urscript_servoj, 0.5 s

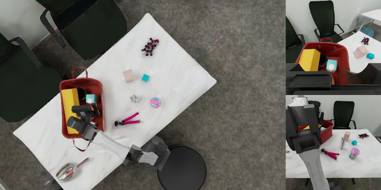R joints -1 124 123 -50 42 36, 522 -102 205, 47 -68 -57, -81 -59 3, 74. Camera 238 -241 1545, 3 -5 -100, -88 -48 0
servoj([-0.0166, 2.1556, 2.1496, -0.8647, 0.7307, 0.6317])
rq_move(0)

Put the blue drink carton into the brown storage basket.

servoj([0.0016, 2.1135, 2.1381, -0.8642, 0.7210, 0.6151])
